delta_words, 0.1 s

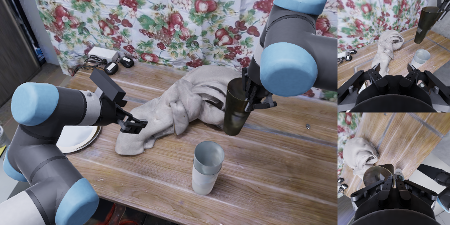R 206 481 440, -3 99 9, 28 10 -96, 5. L -95 527 449, 51 69 51, 66 5 -75, 85. Camera 873, 0 76 65, 100 0 0

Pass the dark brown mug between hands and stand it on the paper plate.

R left 106 up 15 away 36 tipaway 0 close 5 L right 26 up 7 away 18 tipaway 7 ccw 3 tipright 10
